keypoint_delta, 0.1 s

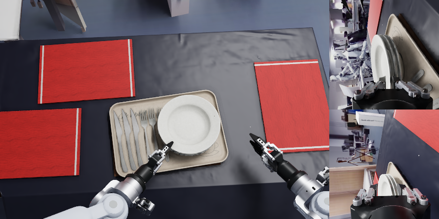R 275 1106 320, -56 32 76, 20 95 -25, 44. L 20 1154 316, 58 34 74, -22 94 -26, 15. Camera 1225, 0 93 36, 100 0 0

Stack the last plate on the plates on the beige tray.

R500500500499495501501504499 L477485470500504499501496501
